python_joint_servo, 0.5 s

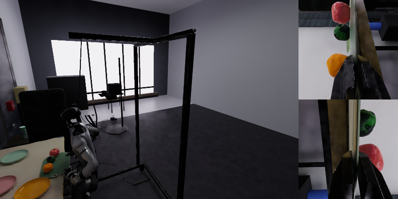R joints 39 -27 10 -2 -80 -13 -55, 125 -160 4, 94 33 0, 0 0 100, 5. L joints 18 42 -24 -6 91 -31 45, 125 45 8, 44 -90 -1, -1 0 -100, 3. Camera -40 1221 850, -42 -87 -26, -90 44 0
right.servo_j([0.687, -0.463, 0.182, -0.040, -1.403, -0.225, -0.958])
right.gripper.move(0.005)
left.servo_j([0.311, 0.733, -0.421, -0.099, 1.597, -0.534, 0.791])
left.gripper.move(0.003)

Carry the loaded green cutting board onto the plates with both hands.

right.servo_j([0.813, -0.518, 0.127, -0.282, -1.351, -0.209, -0.881])
right.gripper.move(0.000)
left.servo_j([0.391, 0.807, -0.339, -0.334, 1.486, -0.544, 0.666])
left.gripper.move(0.000)
